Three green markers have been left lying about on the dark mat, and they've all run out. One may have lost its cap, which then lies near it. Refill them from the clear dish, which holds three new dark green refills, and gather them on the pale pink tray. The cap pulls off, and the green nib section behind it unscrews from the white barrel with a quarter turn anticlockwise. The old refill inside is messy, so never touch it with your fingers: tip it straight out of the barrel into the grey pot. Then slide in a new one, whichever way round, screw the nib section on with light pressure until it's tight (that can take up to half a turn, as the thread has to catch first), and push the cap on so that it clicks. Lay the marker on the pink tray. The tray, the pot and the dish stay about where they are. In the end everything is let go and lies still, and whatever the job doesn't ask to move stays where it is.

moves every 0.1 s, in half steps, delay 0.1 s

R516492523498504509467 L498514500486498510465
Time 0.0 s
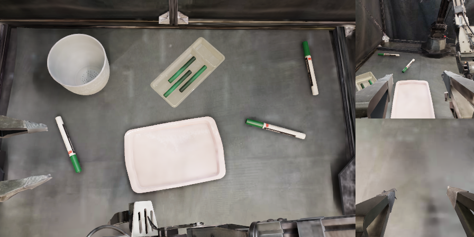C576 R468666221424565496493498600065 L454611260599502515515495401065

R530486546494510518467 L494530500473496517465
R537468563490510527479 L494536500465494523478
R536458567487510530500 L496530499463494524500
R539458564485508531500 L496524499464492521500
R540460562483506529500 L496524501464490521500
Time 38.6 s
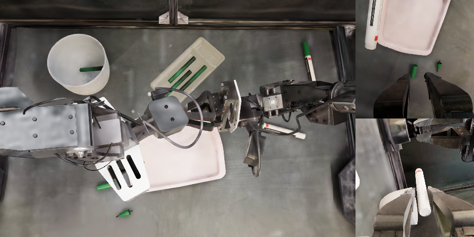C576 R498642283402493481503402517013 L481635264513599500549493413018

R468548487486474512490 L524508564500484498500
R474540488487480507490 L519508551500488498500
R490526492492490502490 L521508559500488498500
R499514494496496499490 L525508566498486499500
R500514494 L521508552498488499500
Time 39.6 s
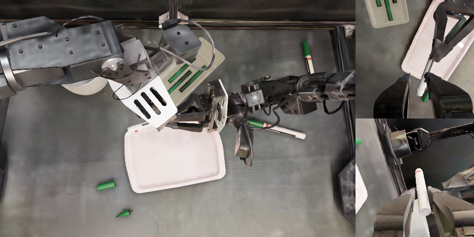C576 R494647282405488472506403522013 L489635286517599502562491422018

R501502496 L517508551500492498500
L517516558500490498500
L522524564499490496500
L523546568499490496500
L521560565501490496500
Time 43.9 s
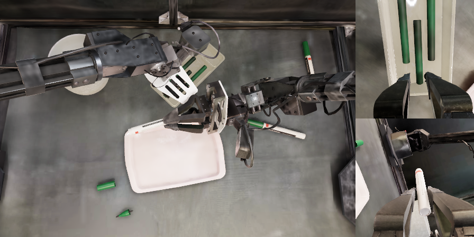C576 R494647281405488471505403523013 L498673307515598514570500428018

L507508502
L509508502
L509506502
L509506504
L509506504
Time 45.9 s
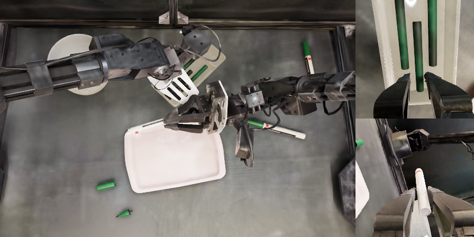C576 R494647281405488471505403523013 L499675307515598514570500428018

L512498507
L508500506
L505500505
L505498505
L505500503
L505500505
L505498505
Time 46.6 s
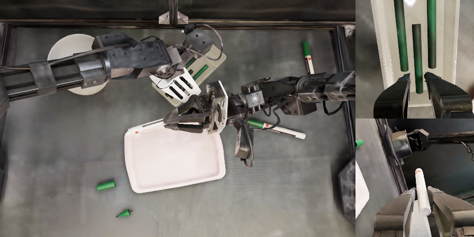C576 R494647281405488471505403523013 L500675308515598514570500428018

L503498503
hold
hold
L500500502500500500482
L500498502500500500482
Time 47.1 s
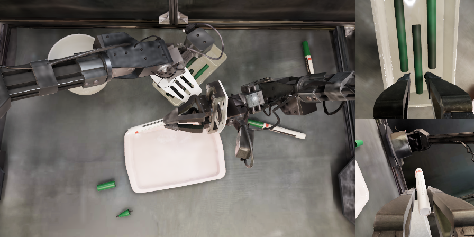C576 R494647281405488471505403523013 L500675308515598514570499428008

L498500500500502500493
L498500500500502500493
L498500500500500500493
L498492500
L498484500
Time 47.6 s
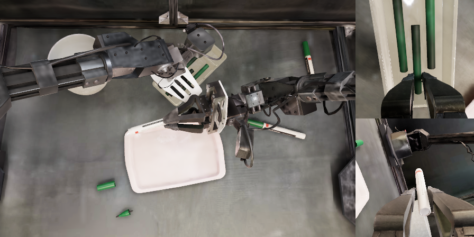C576 R494647281405488471505403523013 L500675308515598514569500428008

L493468506500496498493
L490452511501492496493
L490428517502486491493
L488410517504484491493
L485406500503486489493
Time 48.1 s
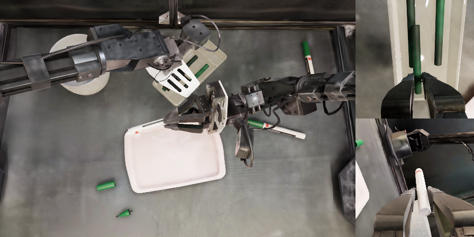C576 R494647281405488471505403523013 L498668311515598515574499432008

L482406484503488489493
L469426460501492489493
L459446442501494489493
L452462432501496489493
L454468425501500489493
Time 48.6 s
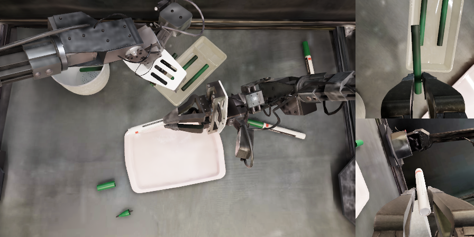C576 R494647281405488471505403523013 L489656304521596518579494439008

L452472423501500489493
L450476426501500489493
L451476428501500489493
L449478428499502490493
L448480426499502490493
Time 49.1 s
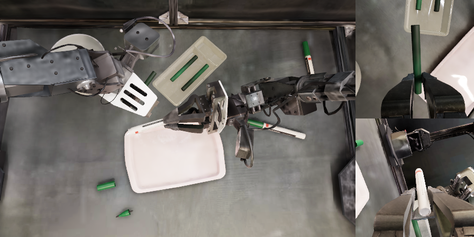C576 R494647281405488471505403523013 L477652291527595518579489440008

L449482428499502490493
L448484426500502492493
L445486429498502492493
L445486429498504492493
L447490431498504492493
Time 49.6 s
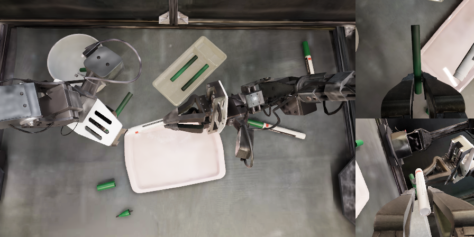C576 R494647281405488471505403523013 L467648279533593518579484441008

L463496450499504496493
L468498454499506496493
L469500458499506496493
L469502458497506497493
L474502463
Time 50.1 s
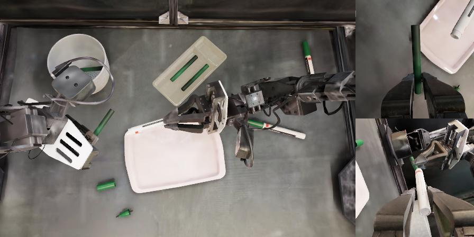C576 R494647281405488471505403523013 L460646270538591516576479439008

L492506475
L506510482
L513512486
L516514490
L520510491
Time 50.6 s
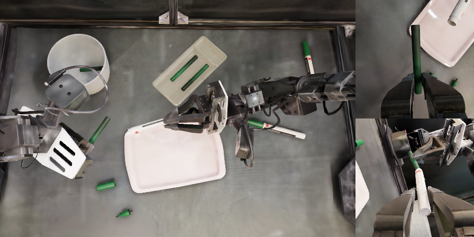C576 R494647281405488471505403523013 L460647268537591516576479439008

L523506492
L523504492
L516504492
L513502493
L509502494
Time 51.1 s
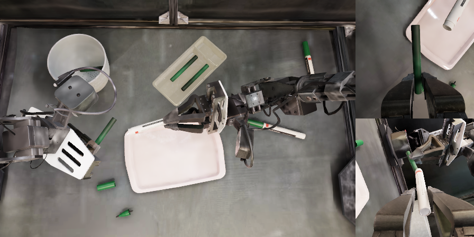C576 R494647281405488471505403523013 L462647268537591516576479439008

L506502492
L506504492
L506504492
L506502492
L503500497
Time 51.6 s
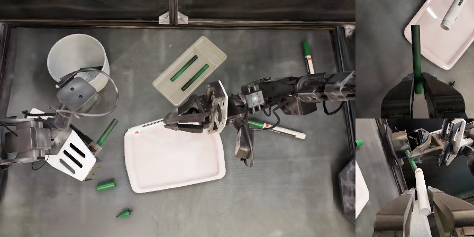C576 R494647281405488471505403523013 L463647267537592515576479438008

hold
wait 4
L500500500511530503493
L500500500522560507493
L500500498529576509493
L500500498530578511493
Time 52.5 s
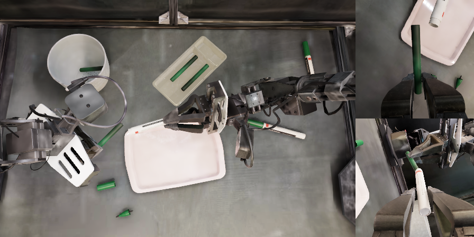C576 R494647281405488471505403523013 L463647268539591514555490417008

L498502500518550508493
L500504502507522504493
L503504505
L505502505
L508502506
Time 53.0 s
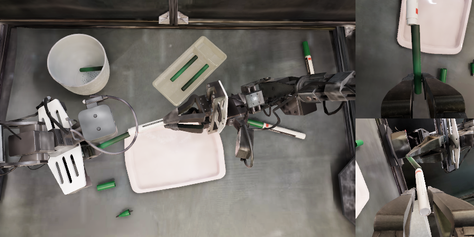C576 R494647281405488471505403523013 L463648267539591513535499406008

L508504506
L506504507
L506504507
L506506507
L508504508
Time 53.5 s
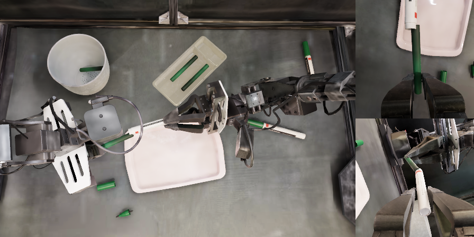C576 R494647282405488472505403523013 L465649268538592513535499406008

L508504508
L508504508
L506500507
L506496509
R497498497 L504496507
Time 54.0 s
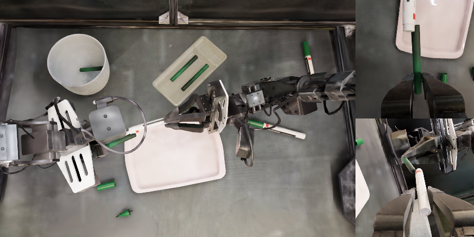C576 R494647282405488472506403523013 L466651268538592513535499406008

L503496505
L501496506
L501496506
L501496506
L500496506
L499498504
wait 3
L496500499500494498493
L494500500497488497493
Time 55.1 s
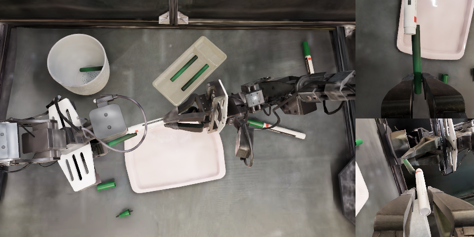C576 R494647282405488472506403523013 L466650269539591513537498407008

L489502497495486497493
R501504496 L484506496496488499493
R501504496 L484506496496492501493
R501504498 L489506497
L489506497
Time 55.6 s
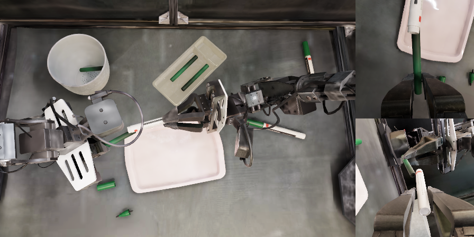C576 R494647281405488470505403523013 L466650269540591514543495410008

R501502504 L489506497
R503500512 L490510494
R503498514 L490512492
R503500512 L492510494
R502500510 L494506493
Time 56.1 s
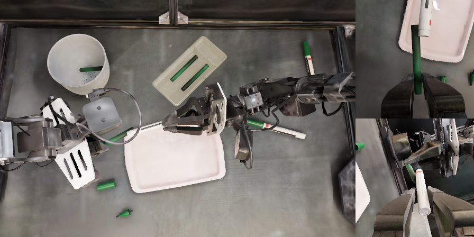C576 R494647280405488470505403523013 L465650269539591514543495410008

R502498508 L497504495
L497504497
L499504496
hold
hold
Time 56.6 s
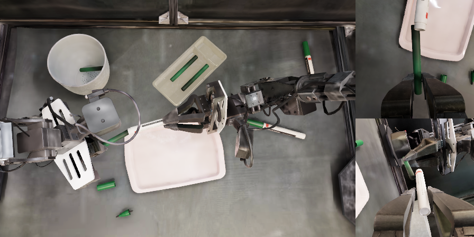C576 R494647281405488471505403523013 L464651269539591514543495410008

hold
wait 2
L485502498502506501493
L476500494504512501493
L478494495506510499493
L487486497504506499493
